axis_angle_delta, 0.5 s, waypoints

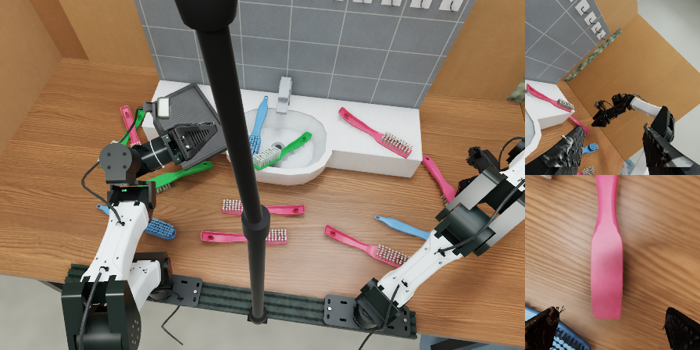R 322 -508 101, 24 11 -96, 38 -92 -1, 72. L 245 134 367, 49 -85 17, -65 -23 73, 48. Camera -210 -34 981, 51 7 -86, 13 -99 0

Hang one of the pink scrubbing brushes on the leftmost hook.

right position: 0.6 0.4 -1.8; rotation: 0.28 0.52 0.80 1.6; gripper: 7.1
left position: -0.4 -0.5 1.6; rotation: -0.43 -0.23 -0.87 2.7; gripper: 4.8
